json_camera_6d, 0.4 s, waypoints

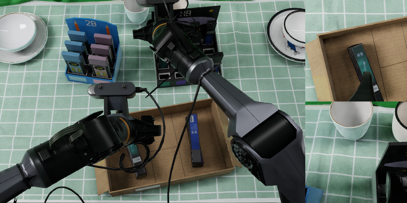R 22 -188 863, -6 -32 94, 100 -9 3, 22. L -44 56 714, 17 3 98, 99 -1 -17, 61. Camera 851, -1 -39 -92
{"right": {"position": [0.022, -0.188, 0.863], "rotation": [-0.075, -0.942, -0.328, 0.995, -0.091, 0.033], "gripper": 0.022}, "left": {"position": [-0.044, 0.056, 0.714], "rotation": [-0.010, -0.999, 0.030, 0.985, -0.015, -0.171], "gripper": 0.061}}

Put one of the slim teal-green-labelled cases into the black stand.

{"right": {"position": [0.022, -0.184, 0.870], "rotation": [-0.081, -0.945, -0.317, 0.995, -0.094, 0.027], "gripper": 0.000}, "left": {"position": [-0.044, 0.056, 0.714], "rotation": [-0.010, -0.999, 0.031, 0.985, -0.015, -0.169], "gripper": 0.062}}
